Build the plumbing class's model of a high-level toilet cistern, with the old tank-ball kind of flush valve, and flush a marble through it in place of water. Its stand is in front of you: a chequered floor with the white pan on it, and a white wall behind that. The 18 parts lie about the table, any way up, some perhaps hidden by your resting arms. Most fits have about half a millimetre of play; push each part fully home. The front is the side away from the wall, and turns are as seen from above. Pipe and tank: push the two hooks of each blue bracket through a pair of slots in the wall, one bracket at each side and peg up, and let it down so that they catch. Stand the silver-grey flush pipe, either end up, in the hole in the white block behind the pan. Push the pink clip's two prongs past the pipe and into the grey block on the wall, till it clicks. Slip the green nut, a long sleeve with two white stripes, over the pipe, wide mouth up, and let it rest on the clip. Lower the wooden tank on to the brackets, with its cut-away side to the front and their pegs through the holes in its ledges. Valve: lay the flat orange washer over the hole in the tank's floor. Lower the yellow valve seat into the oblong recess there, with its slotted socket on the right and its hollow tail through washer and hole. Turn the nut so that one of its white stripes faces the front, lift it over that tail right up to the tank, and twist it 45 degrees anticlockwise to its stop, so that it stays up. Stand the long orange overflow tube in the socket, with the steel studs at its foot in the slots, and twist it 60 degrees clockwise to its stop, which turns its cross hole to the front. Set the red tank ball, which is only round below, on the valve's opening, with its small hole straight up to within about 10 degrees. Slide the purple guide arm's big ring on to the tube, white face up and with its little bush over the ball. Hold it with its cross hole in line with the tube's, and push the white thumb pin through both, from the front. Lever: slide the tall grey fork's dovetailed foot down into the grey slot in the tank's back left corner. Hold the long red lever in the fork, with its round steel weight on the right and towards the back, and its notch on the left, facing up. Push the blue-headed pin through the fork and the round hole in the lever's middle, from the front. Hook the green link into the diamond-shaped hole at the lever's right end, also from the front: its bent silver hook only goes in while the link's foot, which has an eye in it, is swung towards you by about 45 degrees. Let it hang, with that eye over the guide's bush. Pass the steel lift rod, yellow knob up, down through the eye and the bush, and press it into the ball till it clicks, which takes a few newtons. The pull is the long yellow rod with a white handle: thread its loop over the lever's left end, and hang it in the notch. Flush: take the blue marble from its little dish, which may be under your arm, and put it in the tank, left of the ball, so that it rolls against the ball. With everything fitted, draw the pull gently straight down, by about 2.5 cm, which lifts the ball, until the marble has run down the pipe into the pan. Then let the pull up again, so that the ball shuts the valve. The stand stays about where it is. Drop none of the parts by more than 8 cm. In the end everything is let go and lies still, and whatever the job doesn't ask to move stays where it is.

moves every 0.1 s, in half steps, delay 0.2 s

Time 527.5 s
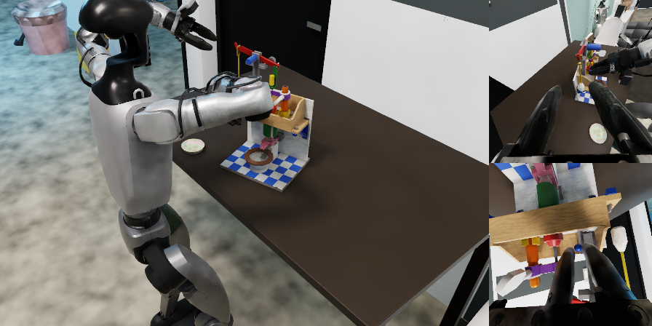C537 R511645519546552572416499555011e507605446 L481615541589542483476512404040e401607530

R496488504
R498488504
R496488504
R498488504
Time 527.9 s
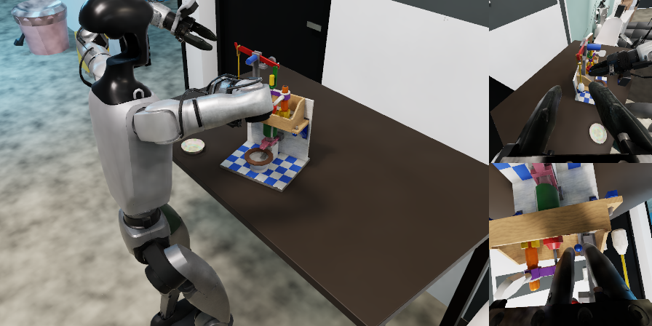C537 R511646519547551572416499554011e507606446 L481615541589542483476512404040e401607530

R498490504
R500494502
R500496502
hold
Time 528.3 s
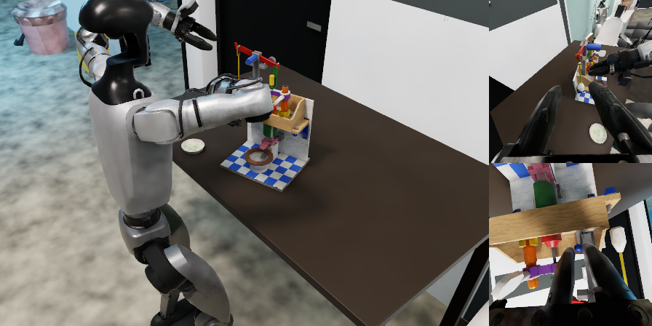C537 R511645519546550573416499554011e507606446 L481615541589542483476512404040e401607530

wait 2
R500506500
R500512500
R500514500498502500490
R500518500
R502522500
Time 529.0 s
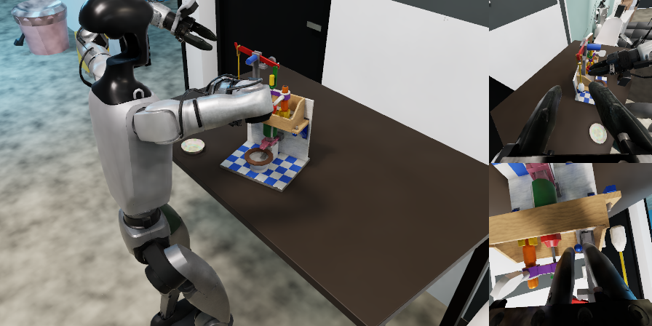C537 R511645520546549574416498554011e507607446 L481615541589542483476512404040e401607530

R502520500
R502518500
R502520500496502500490
R500520500
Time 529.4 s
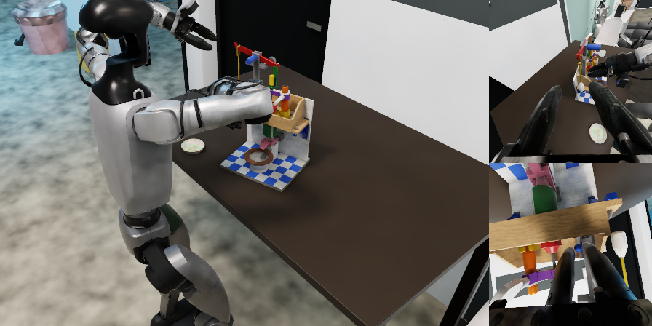C537 R511647520547550573416499554011e507608447 L481615541589542483476512404040e401607530

R500514500
R500510498
R500508498
R500508498
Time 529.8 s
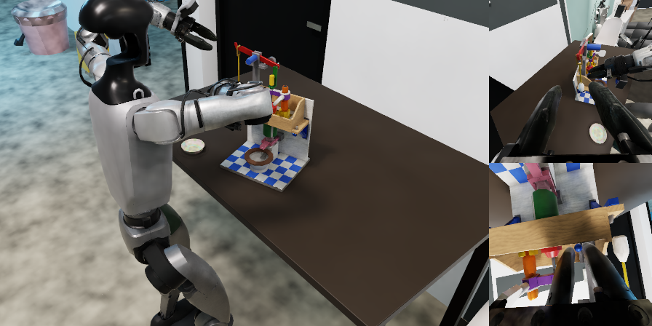C537 R511649520547550573416499555011e507609448 L481615541589542483476512404040e401607530

R498508498
R498506498
R498504500
hold
hold
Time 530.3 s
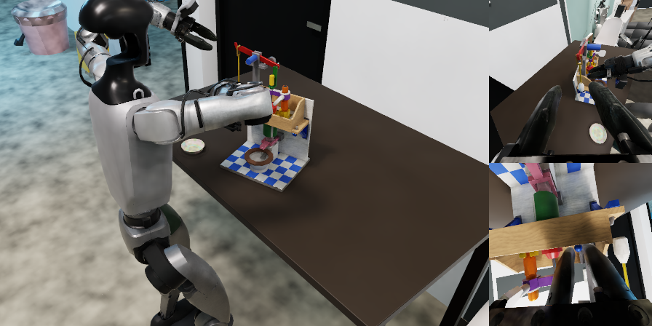C537 R511649520547550572417499555011e507609448 L481615541589542483476512404040e401607530

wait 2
R500500500500500500514 L512506491510510504500
R500500500500500500514 L523510485520520509500
R500500500500500500511 L545532476529540517500
L559552471533550521500
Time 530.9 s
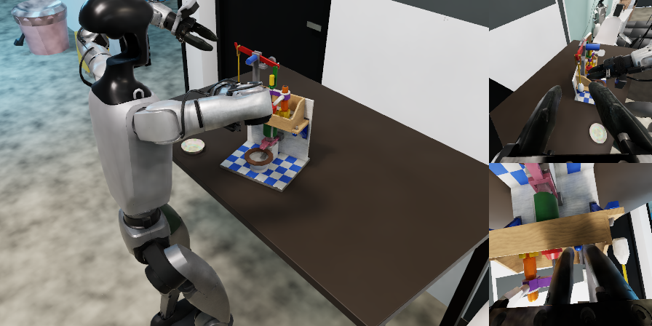C537 R511650520547551572416499555018e507609448 L482616539588543481472514405040e403607531

R496494490 L550582492511540516500
R489488482 L531600517486524511500
R483482475 L505592530470504507500
R479478475 L493574530468494503500
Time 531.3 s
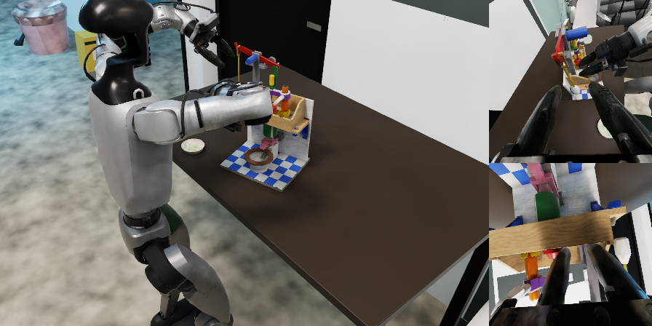C537 R511649519548551572417500556025e507609447 L491628535574556463446518418040e415607535

R479474473 L503542512478492499500
R479474473 L522524493490498496500
R487482481508508510500 L523504487
R494488490517518517500 L512498493
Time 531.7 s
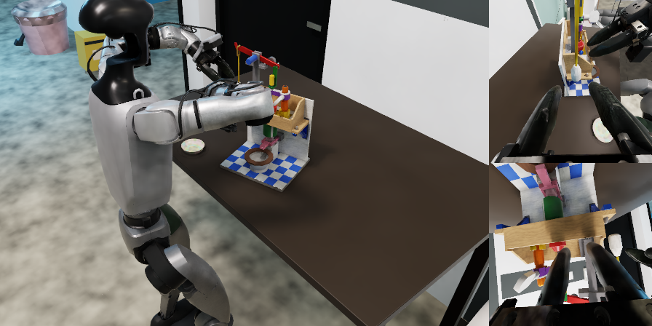C537 R509646514548551571417500556025e507608444 L491642539573553456447502415040e418613537

R502494490523534533500 L504494500
R501496486528542543500 L502494500
R497498480528548555500 L502494498
R495500476529548561500 L502494498
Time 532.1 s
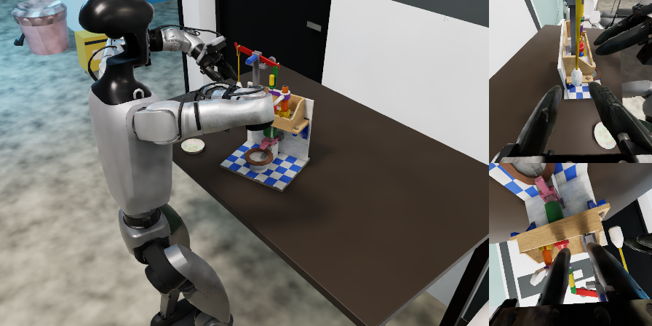C537 R508646511552551569427485566025e508610442 L493643538573552456447502415040e420614537

R489502472525546567500 L502494498
R487506471523544569500 L502496498
R483506473521540571500 L500496500
R483506473519536573500
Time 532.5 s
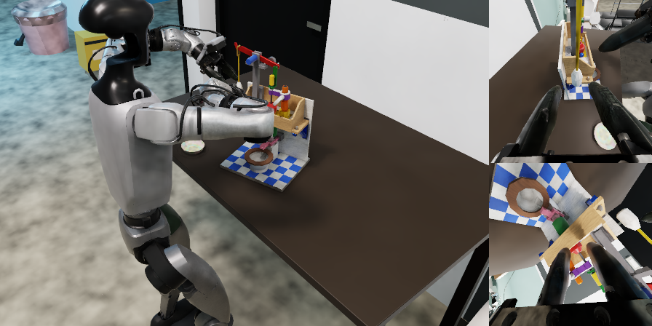C537 R507648506551561561462453580025e508617441 L493643537573552455447502415040e420614537

R487504475519532575500
R493502476521530577500
R505502478523530575500
R513502477525530573500
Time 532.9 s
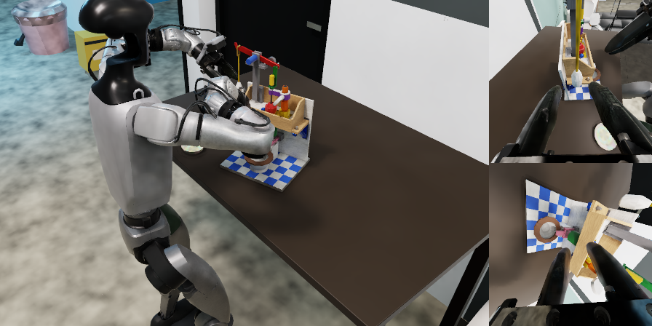C537 R504651501533575557507438578025e508624436 L493643537573551455447502415040e420614537

R531504475529532571500
R541506472531534569500
R557512467535538563500
R564514463537542558500
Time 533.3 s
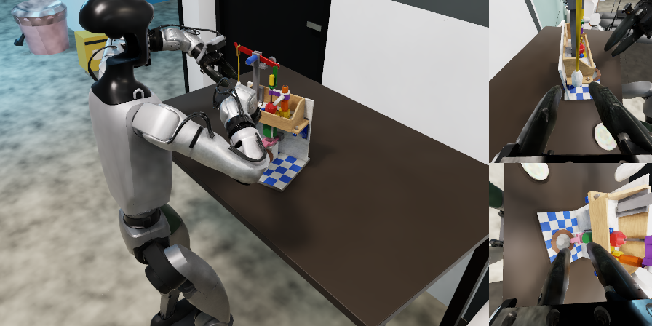C537 R507655495509578562552443563025e504633425 L493642537573551455447502415040e420613537

R560514463534540549500
R556510463530538539500
R543504472521528525500
R533502477517522517500
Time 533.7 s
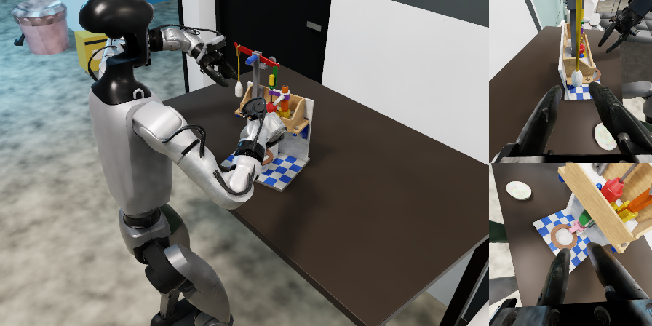C537 R517661488502567574584459535025e496642416 L493642537573551455447502415040e419613537

R516498489510510508500
R504496496506504502500
R498494502
R494494502
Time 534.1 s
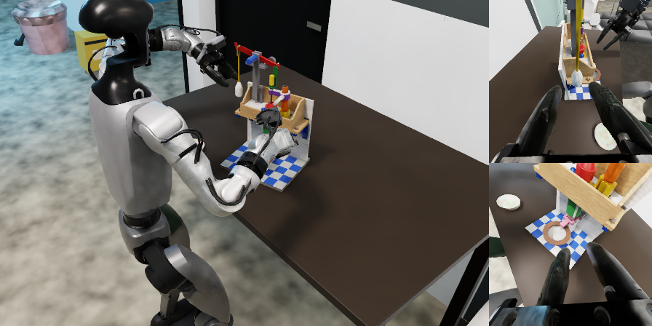C537 R523662484505562578592466521025e493644414 L493642537573551455447502415040e419613537

R494494502
R494494502
R496496500
hold
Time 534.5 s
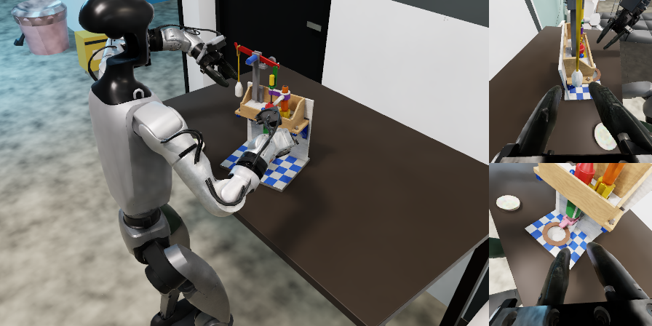C537 R523662484506561579592465520025e493644414 L493642537573551455447502415040e419613537

hold
hold
hold
hold
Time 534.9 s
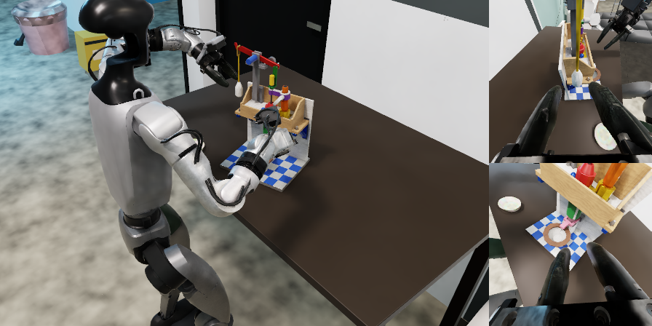C537 R522661484505561579592465520025e493644413 L493642537573551455447502415040e419613537

L506502494498488500500
L509506488498478498500
L505506486496484500500
L503504488496494500500
L506508492496488500500
L509510486496478500500
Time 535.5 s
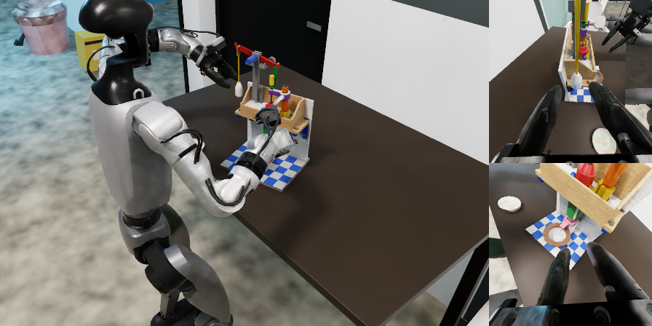C537 R522661484505561579591465520025e493644413 L494643536578550461454502411040e417613537

L515514483496484500500
L523518481496494502500
L524518489
L520514493
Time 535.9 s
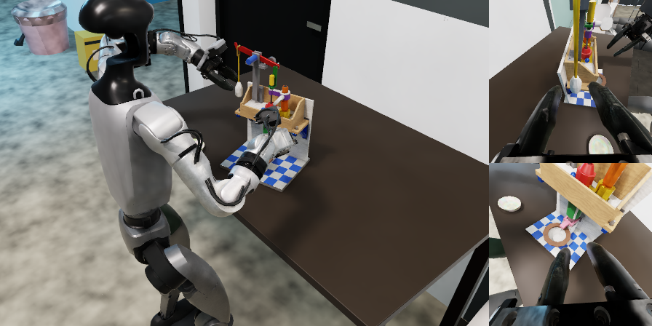C537 R522661484505561579591465520025e493644413 L496644534581549468462501407040e416613537

L512514497
L510512498
L506510500
L502508498
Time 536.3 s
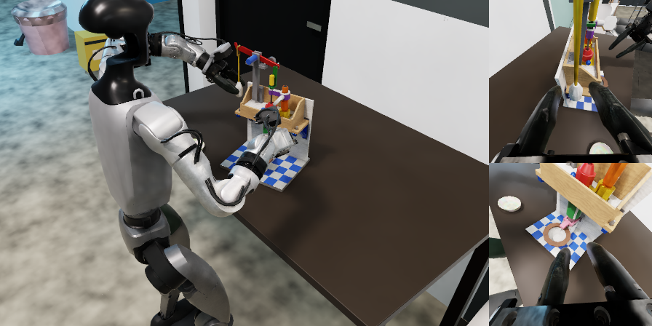C537 R522661484505561579591465520025e493644413 L500645533581549468463501407040e419614537

L500506500
L500506498
L500506498
L500506498
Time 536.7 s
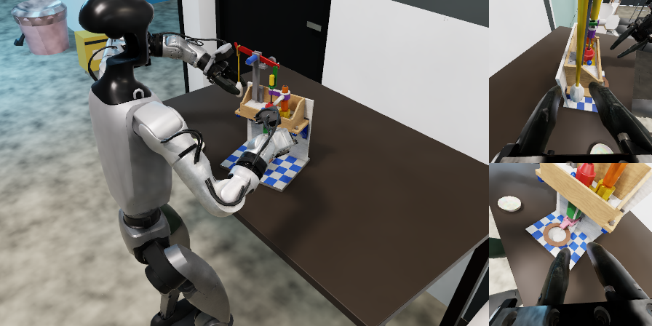C537 R522661484505561579591465520025e493644413 L500646533581549468463501407040e419614537

L498504498
hold
hold
L500500500500500500460
L500500500500500498460
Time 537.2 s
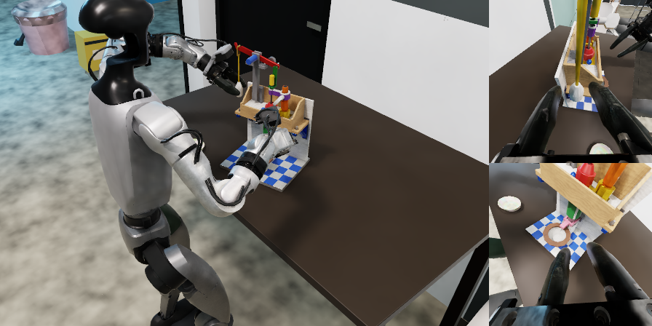C537 R522661484505561579591465520025e493644413 L500646533581549468463500407040e420614537

L500500500500500498475
L500498500500500498480
L500498502502500500480
L500498502502500500480
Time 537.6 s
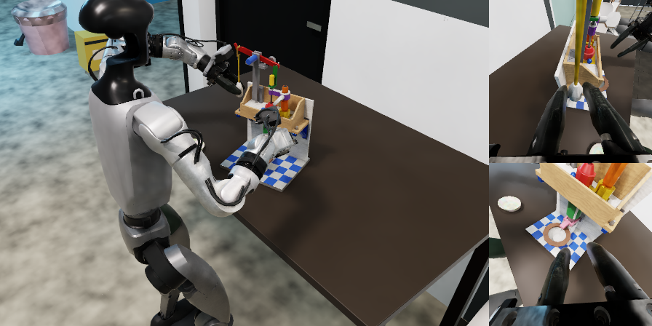C537 R522661484505561579591465520025e493644413 L500647533581549468463500407020e419615537

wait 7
L500506500
L500510500
L500514500
L500518498
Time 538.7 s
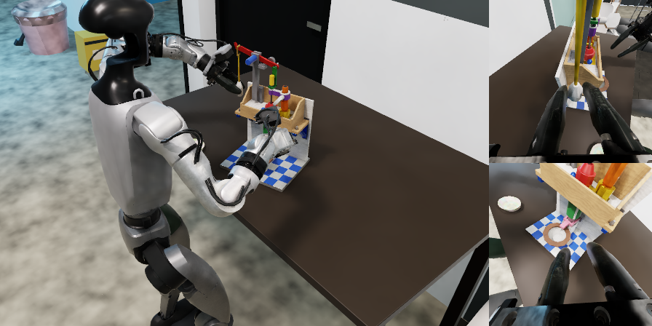C537 R522661484505561579591465520025e493644413 L500647533581549468463501407020e419614537

L500520498
L500522496
L500524496
L500524496
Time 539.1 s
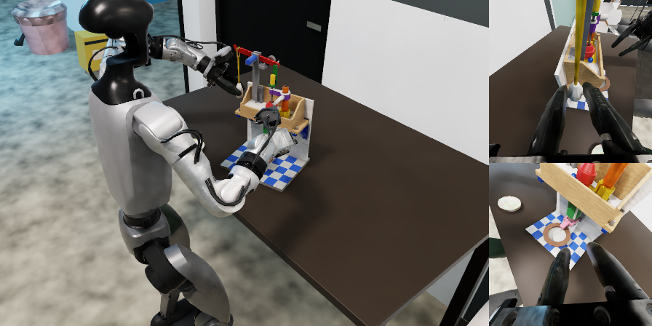C537 R522661484505561579591465520025e493644413 L500648533582548469464501407020e419615537

L500522496
L500522496
L500518496
L500512498
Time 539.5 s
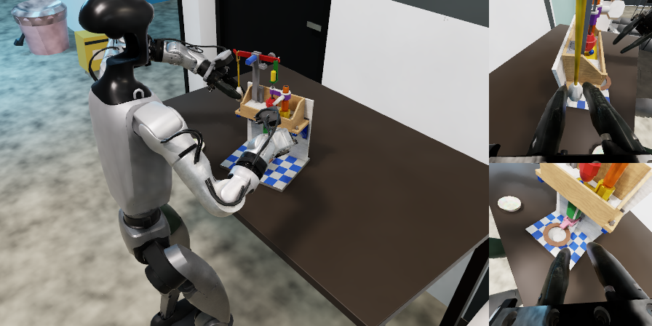C537 R522661484505561579591465520025e493644413 L500651533582548468463501407020e420616537

L500508498
L500508498
L500508496
L500508496
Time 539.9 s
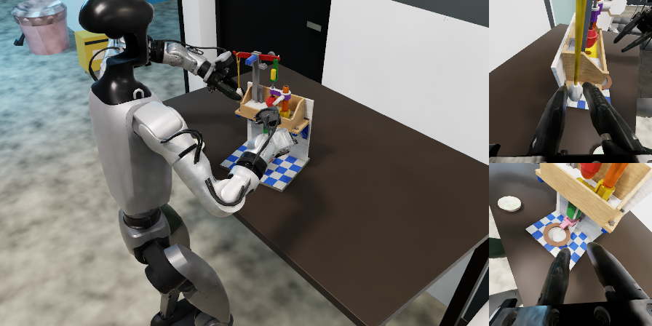C537 R522661484505561579591465520025e493644413 L500652533582548469463501407020e420617537

L500506496
L500504498
hold
hold
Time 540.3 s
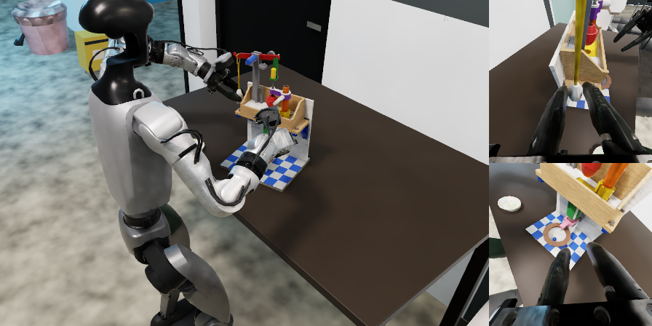C537 R522661484505561579591465520025e493644413 L500652533581549468463501407020e420617537

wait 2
L500496500
L500490500
L500486500
L500482500
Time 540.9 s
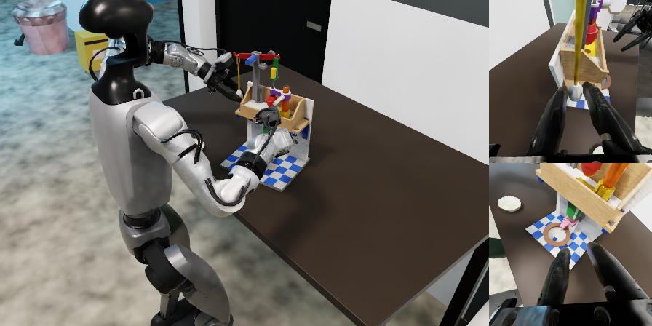C537 R522661484505561579591465520025e493644413 L500652532581549468463501407020e420617537

L500480502
L500478502
L500476500
L500476500
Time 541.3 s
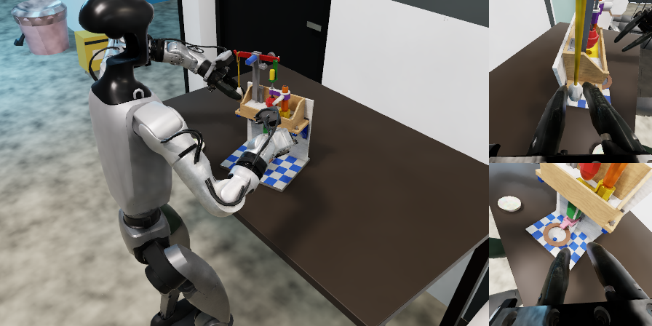C537 R522661484505561579591465520025e493644413 L500651533581550469464502407020e420616537

L500478500
L500478500
L500484500
L500488500
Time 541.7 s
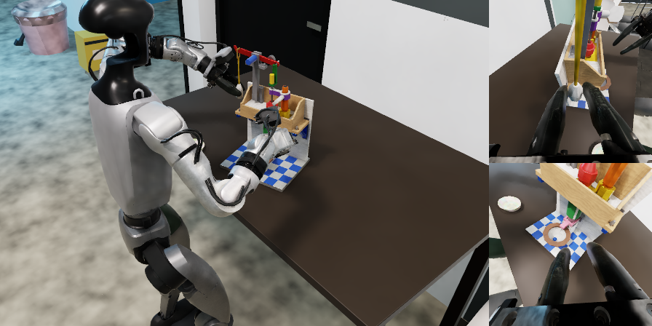C537 R522661484505561579591465520025e493644413 L500648533581550469463502407020e420615537

L500490502
L500490502
L500490502
L502492500
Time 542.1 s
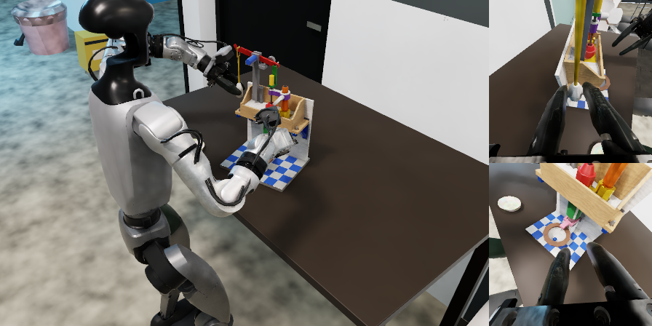C537 R522661484505561579591465520025e493644413 L500647533581550469463501407020e420615537

L500496500
hold
hold
hold
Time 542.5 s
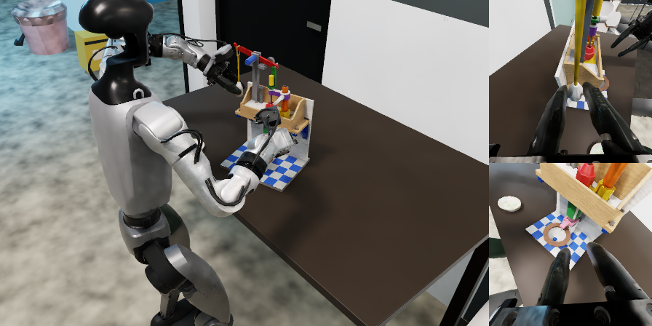C537 R522661484505561579591465520025e493644413 L500647533581550469463501407020e419614537

L502498500500500498530
L500498500500500500530
L500498500500500500523
L500502500500500500505
hold
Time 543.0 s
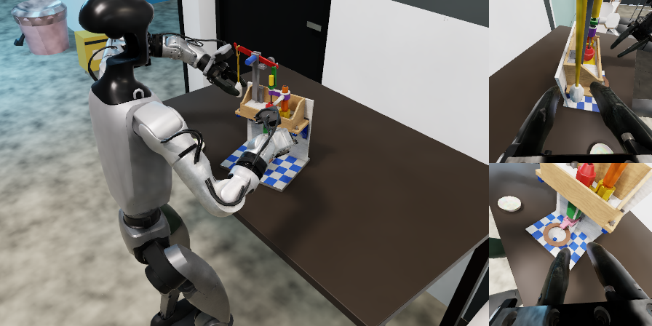C537 R522661484505561579591465520025e493644413 L500646533581549468463501407046e419614537

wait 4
L490496504
L480490507
L474486509
L476484507
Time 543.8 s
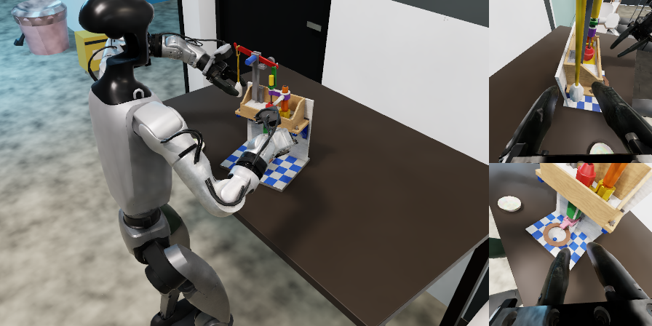C537 R522661484505561579591465520025e493644413 L499646533581549469464501407049e418614537

L482484505
L490488502
L490490502
L488490505
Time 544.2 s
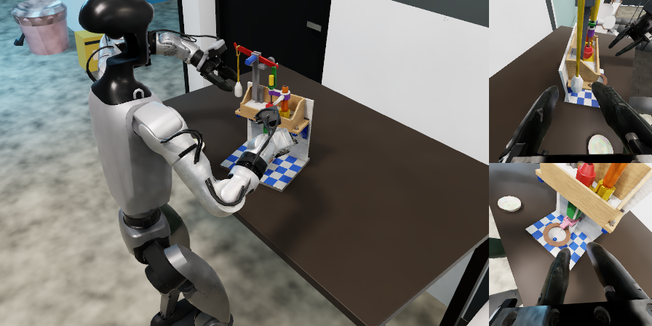C537 R522661484505561579591465520025e493644413 L495644535582549469464501407049e415613536

L486490507
L486490505
L488490505
L492494504
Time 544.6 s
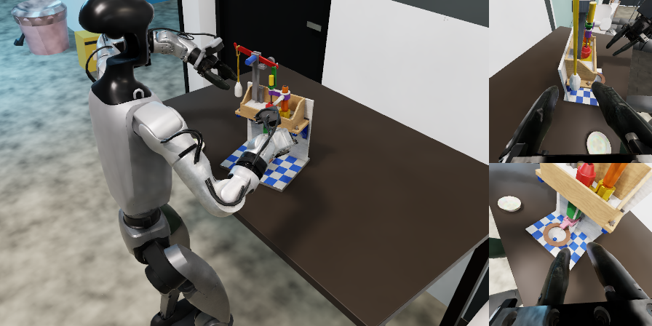C537 R522661484505561579591465520025e493644413 L493642535581549468463501407049e413612536

hold
hold
hold
hold
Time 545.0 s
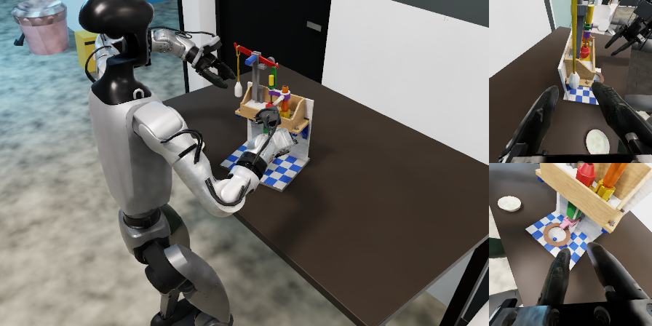C537 R522661484505561579591465520025e493644413 L492642535581549468463500407049e412612536

hold
hold
hold
hold
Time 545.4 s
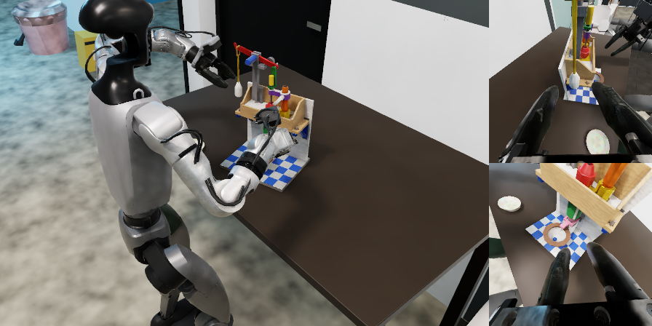C537 R522661484505561579591465520025e493644413 L492641536581549468463500407049e412612536

hold
hold
hold
hold
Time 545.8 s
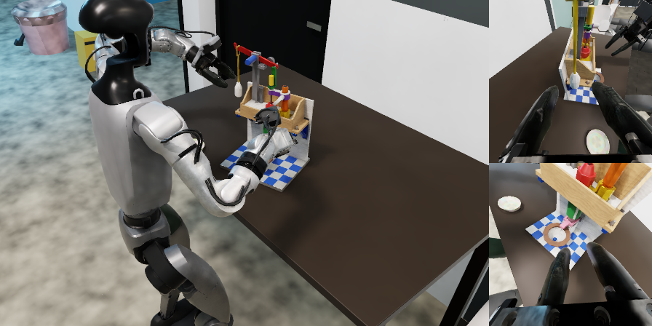C537 R522661484505561579591465520025e493644413 L492641536581549468463501407049e412612536

hold
hold
hold
hold
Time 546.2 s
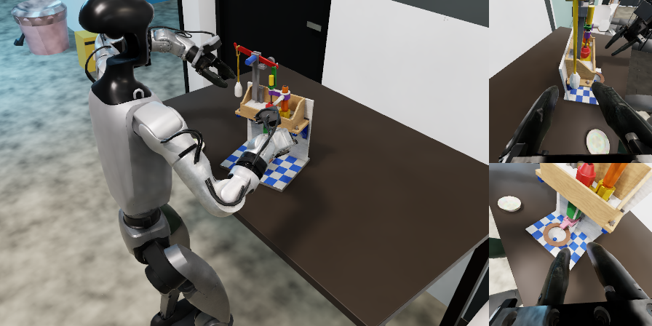C537 R522661484505561579591465520025e493644413 L492641536581549468463501407049e412612536

done
